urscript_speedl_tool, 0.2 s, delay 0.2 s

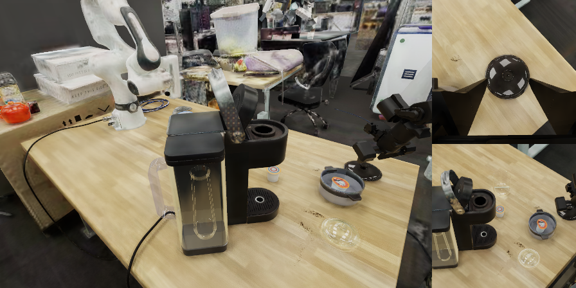R 510 470 661, -9 89 45, 98 0 20, 76. Camera 536, -2 50 86, 100 5 0

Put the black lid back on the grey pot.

speedl(in_tool([-0.002, -0.001, 0.033, 0.00, -0.01, -0.01]), a=5)
rq_move(86)
